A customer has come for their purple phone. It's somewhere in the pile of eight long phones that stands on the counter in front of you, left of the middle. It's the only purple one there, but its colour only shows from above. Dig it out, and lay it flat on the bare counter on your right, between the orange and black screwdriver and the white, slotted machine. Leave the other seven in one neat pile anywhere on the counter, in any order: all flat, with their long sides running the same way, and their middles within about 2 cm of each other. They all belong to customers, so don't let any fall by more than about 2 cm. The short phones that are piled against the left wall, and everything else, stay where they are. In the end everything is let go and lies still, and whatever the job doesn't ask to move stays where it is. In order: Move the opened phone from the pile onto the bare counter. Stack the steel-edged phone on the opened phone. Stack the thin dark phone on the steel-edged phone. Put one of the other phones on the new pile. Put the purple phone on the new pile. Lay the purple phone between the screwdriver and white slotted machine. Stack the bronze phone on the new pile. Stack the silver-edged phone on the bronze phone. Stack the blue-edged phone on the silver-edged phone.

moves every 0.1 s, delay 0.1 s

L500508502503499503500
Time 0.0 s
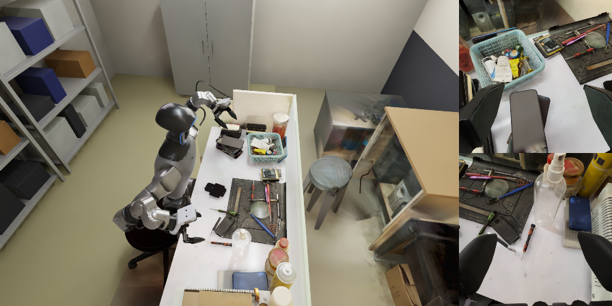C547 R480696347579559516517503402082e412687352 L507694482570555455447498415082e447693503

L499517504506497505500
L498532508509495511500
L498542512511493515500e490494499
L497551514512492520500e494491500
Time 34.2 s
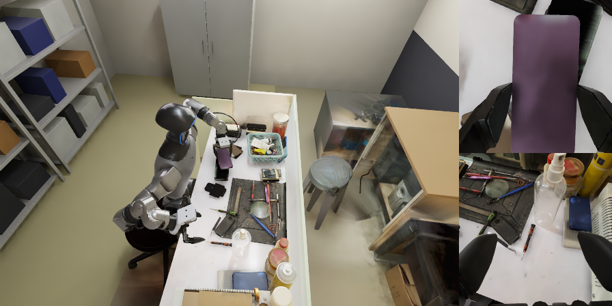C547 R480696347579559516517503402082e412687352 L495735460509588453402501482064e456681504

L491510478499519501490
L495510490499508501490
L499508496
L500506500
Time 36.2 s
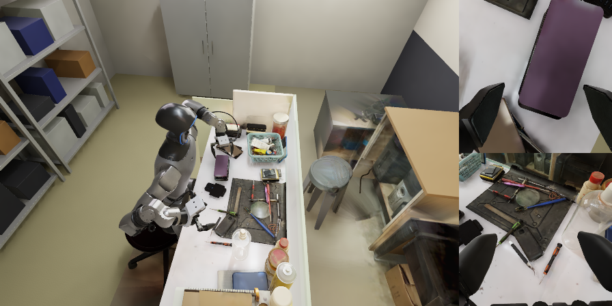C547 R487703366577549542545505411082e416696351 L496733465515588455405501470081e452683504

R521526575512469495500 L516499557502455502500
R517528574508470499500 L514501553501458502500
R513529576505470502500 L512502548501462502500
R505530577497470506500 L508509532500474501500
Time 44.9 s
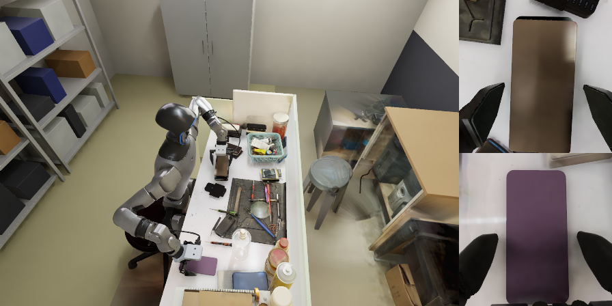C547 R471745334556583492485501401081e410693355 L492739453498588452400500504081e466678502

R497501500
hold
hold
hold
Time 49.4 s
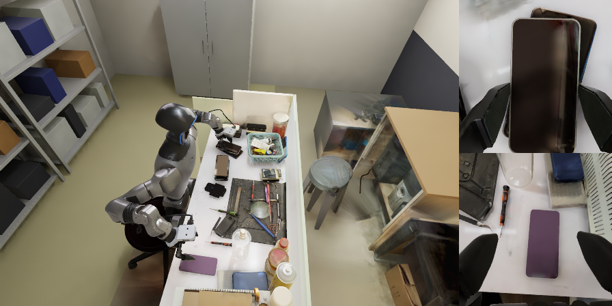C547 R472718339567574496493500400081e405685359 L502744492543588481457501410068e443694502

L501494497
L500498497
L500498497
L500498497
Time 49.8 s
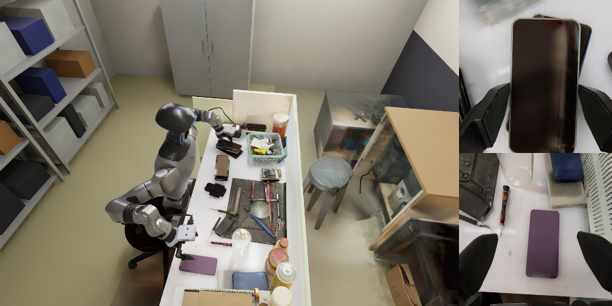C547 R472718339567574496493500400081e405685359 L502742492543588481457501410068e443693502

L500499498
L500499498
hold
hold
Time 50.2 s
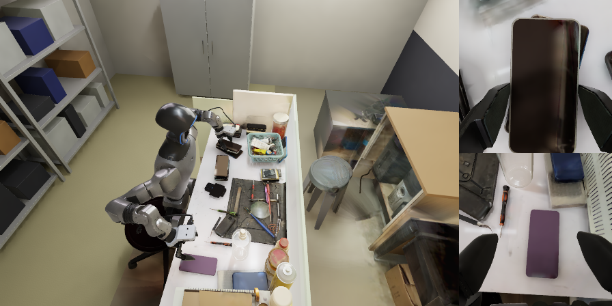C547 R472718339567574496493500400081e405685359 L502742492543588480456501410068e443693502

hold
hold
L500490500
L500480499
L498475491500508499490
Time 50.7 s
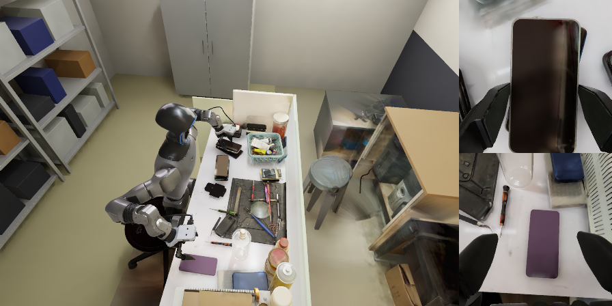C547 R472718339567574496493500400081e405685359 L502740492543588480456501410068e443692502

L496475483500514499490
L494483470500526499490
L493491460500534498490
L491497455500540499490
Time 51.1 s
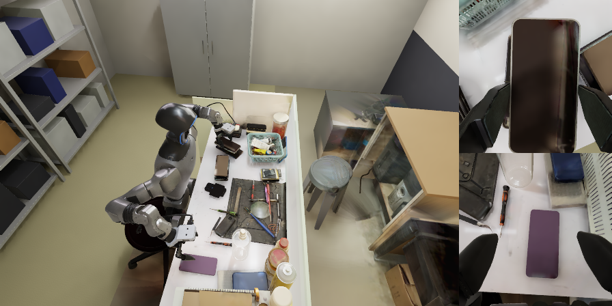C547 R472718339567574496493500400081e405685359 L500733484537588470438500422068e443687503

L489500453500542499490
L487501453500543500490
L486502453500542500490
L487503457500538500490
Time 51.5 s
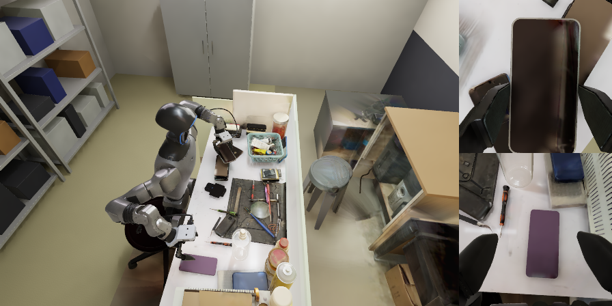C547 R472718339567574496493500400081e405685359 L496732466518588456407500463068e450683504

L488504461499534500490
L491509475499523500490
L495514485499514500490
L498513494500505500490
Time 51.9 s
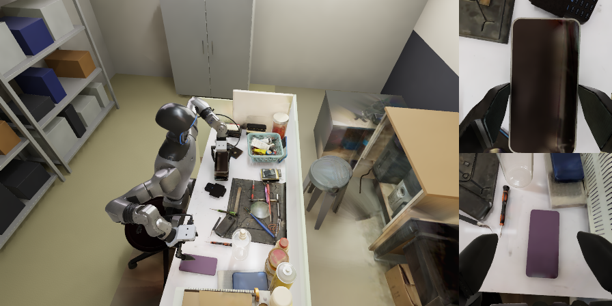C547 R472718339567574496493500400081e405685359 L492734454498588452400499502068e462679503

L501510499
L502506501
L502504501
L502503501500499499515
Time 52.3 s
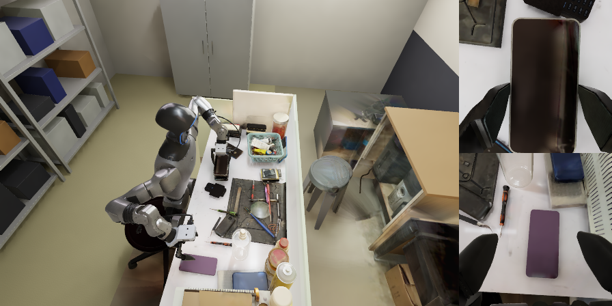C547 R472718339567574496493500400081e405685359 L491736453497588452400499505068e465677503

L501502501500499499515
L501502502500499499510
L501502502
L501502502
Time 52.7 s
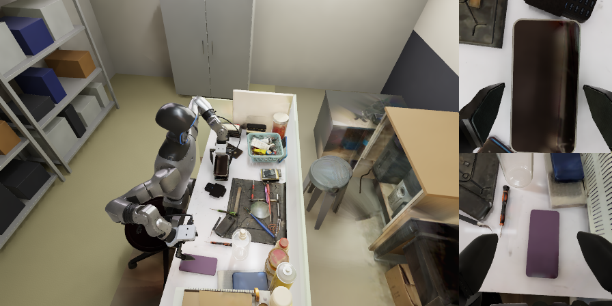C547 R472718339567574496493500400081e405685359 L491737452497587452400500505081e465677503

L501501502
hold
hold
hold
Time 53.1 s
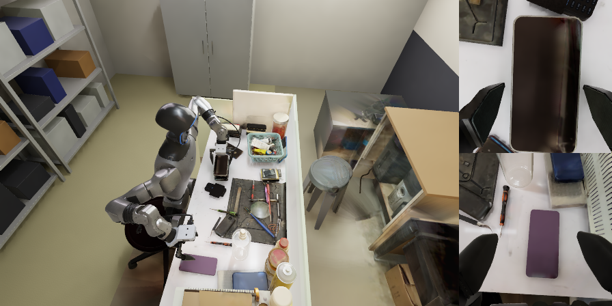C547 R472718339567574496493500400081e405685359 L492737453498588452400500504081e464678503

hold
L500491502
L501482503500498500500
L505481515501488499500
L507485526502479500500
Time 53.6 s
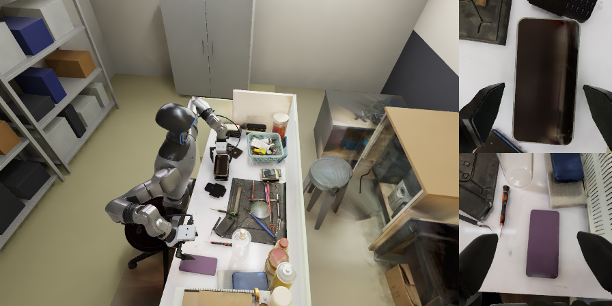C547 R472718339567574496493500400081e405685359 L493733455501588452400501499081e459680504

L510492540502469501500
L513496547503465501500
L514498553503461501500
L515499554503460501500
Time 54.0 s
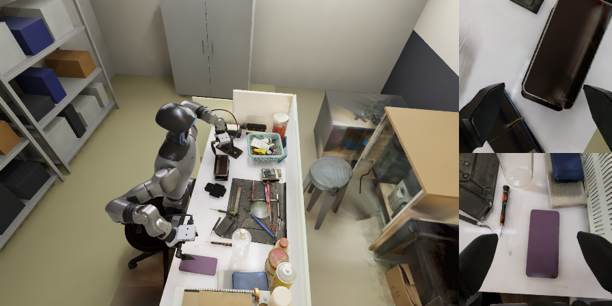C547 R472718339567574496493500400081e405685359 L496731468517588456407500464081e450684504

L514499552502461501500
L512500549501463502500
L509510539501471501500
L507520529501478501500
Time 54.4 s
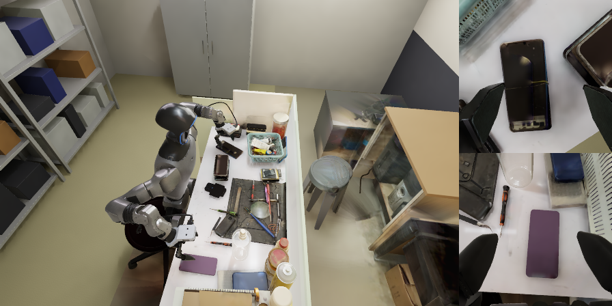C547 R472718339567574496493500400081e405685359 L501732486533589470432501427081e445686503

L502527515500488502500
L499527506500494502500
L498518502
L498508501
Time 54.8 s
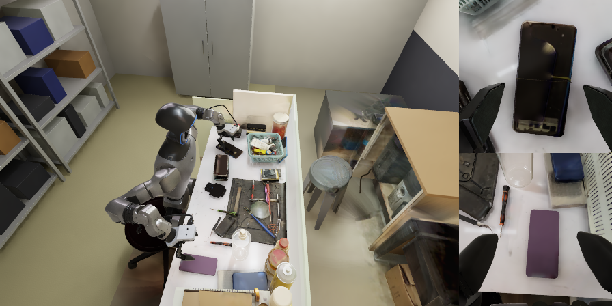C547 R472718339567574496493500400081e405685359 L503740491537590475444500417081e445689503

L499502502
hold
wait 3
L499504501499504498500
L498510501497508496500
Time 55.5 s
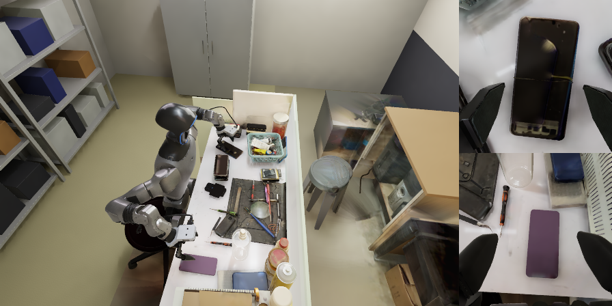C547 R472718339567574496493500400081e405685359 L502741491537590476444501417081e445690503

L497515500497508497500
L497516500498506498500
L498513499499503500500
L498510499
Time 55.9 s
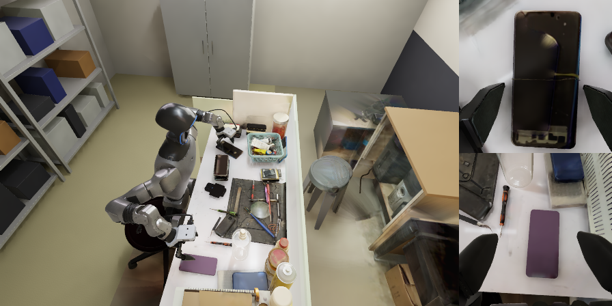C547 R472718339567574496493500400081e405685359 L502746492539587471438501421081e444692503

L498506499500500501488
L499503499500500500488
L500501499500500500482
L500500499500501500488
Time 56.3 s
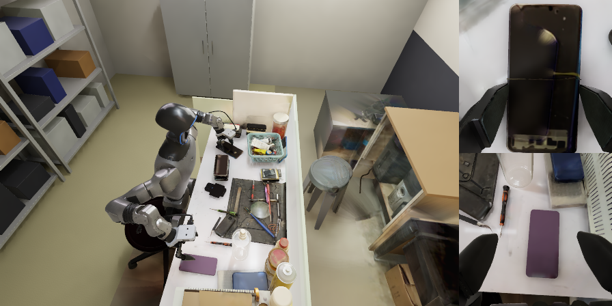C547 R472718339567574496493500400081e405685359 L502747492538588470438500422070e444692503

L500497499500501500490
L500495499500501500490
L500489499500500500490
L501485498
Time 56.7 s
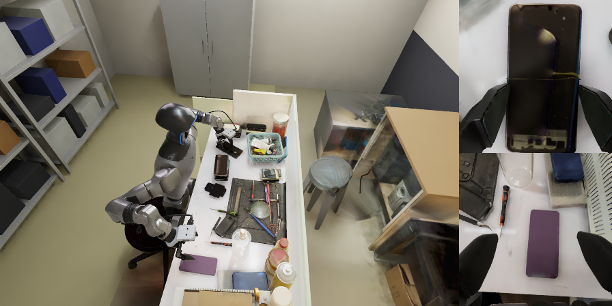C547 R472718339567574496493500400081e405685359 L501747492538588471438501421069e444692503

L501488498
L502493497
L501496497
L501497497
